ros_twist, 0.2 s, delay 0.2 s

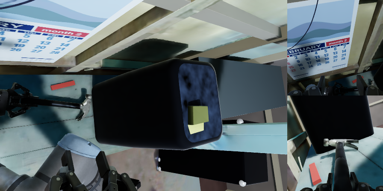R 532 -48 50, -5 -98 -17, -95 10 -30, 32. L 375 52 708, 73 -13 -67, -18 -98 -1, 54. Camera 429 209 1044, 10 -64 -76, -7 -76 64

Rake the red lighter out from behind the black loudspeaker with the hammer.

right_twist: {linear: {x: 0.002, y: 0.002, z: -0.012}, angular: {x: 0.01, y: 0.18, z: 0.03}}
right_gripper: {position: 0.000}
left_twist: {linear: {x: 0.000, y: 0.000, z: 0.000}, angular: {x: 0.00, y: 0.00, z: 0.00}}
left_gripper: {position: 0.054}
